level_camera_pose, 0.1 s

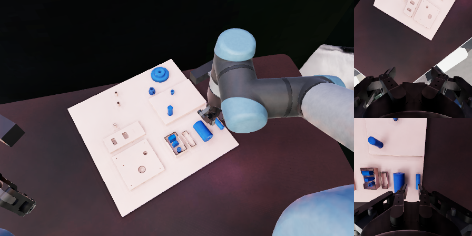R 114 684 378, 0 100 0, 83 0 56, 27. L -280 464 112, 0 100 -3, 87 -2 -49, 85. Camera 753, 0 88 48, 100 0 0
R528671345500600500583500556027 L430616278500600497587498451085

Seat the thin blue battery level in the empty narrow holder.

R532671345500600499583500556027
